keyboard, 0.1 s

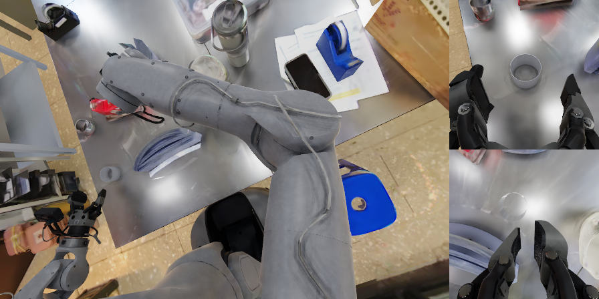R -333 538 223, -33 90 27, 63 0 78, 15. L -602 578 -98, -6 37 93, 100 0 7, 84. Camera 682, -21 97 7, 98 21 0

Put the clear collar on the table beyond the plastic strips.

esc
